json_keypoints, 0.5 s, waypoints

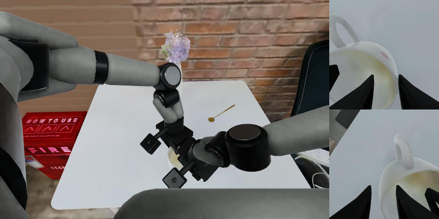R 275 -11 69, 10 12 -99, 73 67 15, 31. L 345 35 67, -16 -4 -99, 74 65 -15, 31. Base. Camera 63 63 545, 69 1 -72, 0 -100 -1
{"right": {"points": [263.1, -25.7, 187.9, 255.9, -28.5, 65.5, 293.3, 5.9, 73.3]}, "left": {"points": [364.5, 39.0, 185.2, 363.8, 51.3, 63.1, 325.7, 17.8, 70.8]}, "base": [0.0, 0.0, 0.000]}

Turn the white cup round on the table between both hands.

{"right": {"points": [273.7, -35.8, 186.9, 267.8, -41.5, 64.3, 297.3, 0.8, 72.0]}, "left": {"points": [358.5, 53.0, 185.0, 355.2, 66.2, 63.0, 324.9, 24.3, 70.4]}, "base": [0.0, -0.1, 0.000]}
